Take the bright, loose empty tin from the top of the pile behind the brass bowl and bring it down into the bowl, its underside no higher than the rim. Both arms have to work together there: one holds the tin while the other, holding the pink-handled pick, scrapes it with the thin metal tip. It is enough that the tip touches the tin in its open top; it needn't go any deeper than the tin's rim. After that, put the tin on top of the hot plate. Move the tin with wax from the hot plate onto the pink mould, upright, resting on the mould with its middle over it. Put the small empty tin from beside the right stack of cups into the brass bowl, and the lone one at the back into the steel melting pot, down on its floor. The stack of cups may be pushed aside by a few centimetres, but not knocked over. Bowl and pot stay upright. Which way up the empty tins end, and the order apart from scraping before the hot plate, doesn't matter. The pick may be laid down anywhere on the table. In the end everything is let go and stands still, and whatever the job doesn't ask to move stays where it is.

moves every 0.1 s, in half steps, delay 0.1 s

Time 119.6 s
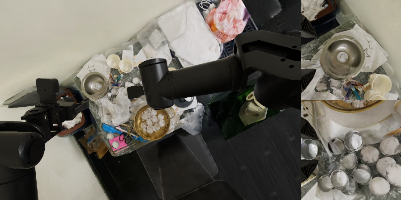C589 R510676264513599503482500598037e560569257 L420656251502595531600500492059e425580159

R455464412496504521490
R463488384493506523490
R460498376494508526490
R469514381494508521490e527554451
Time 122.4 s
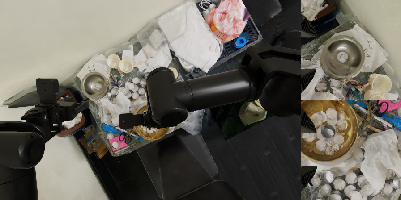C589 R497661236488599498489501599060e569575255 L420656251502595531600500492059e425580159

R500456565502502501507e504432545
R501472546
R505490516
R504498506
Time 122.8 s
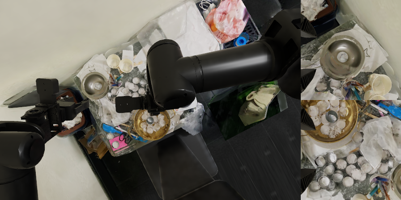C589 R496651250487599499490500599069e570563263 L420656251502595531600500492059e425580159

R504502500
hold
hold
hold
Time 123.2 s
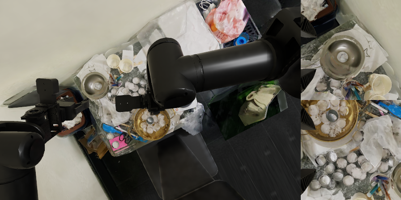C589 R496651251487599499490500599070e570563264 L420656251502595531600500492059e425580159

hold
hold
hold
hold
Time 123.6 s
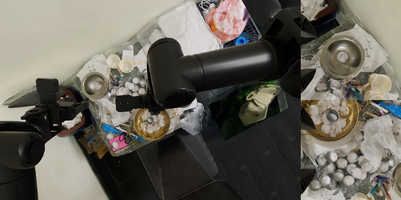C589 R496651251488599499490500600070e571563264 L420656251502595531600500492059e425580159

hold
hold
hold
hold
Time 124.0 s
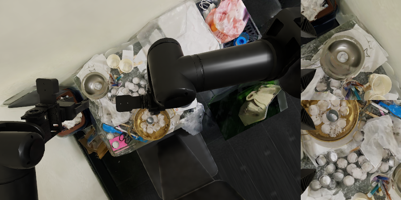C589 R496651251488599499490500600070e571563264 L420656251502595531600500492059e425580159

hold
hold
hold
hold
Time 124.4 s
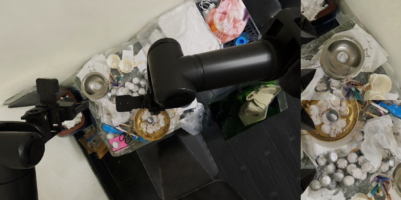C589 R496651251488599499490500600070e571563264 L420656251502595531600500492059e425580159

done
